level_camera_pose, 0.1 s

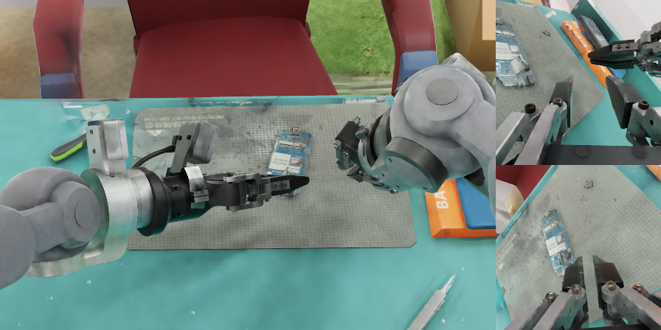R 119 771 734, -19 80 57, 78 47 -41, 12. L 53 760 705, 84 30 45, 53 -61 -59, 33. Camera 844, 0 72 69, 100 0 0
R530693434481580557578547459012 L513690426584530545553439441033

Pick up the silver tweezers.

R531692428485581556579544457015 L515690423586526545550434443031
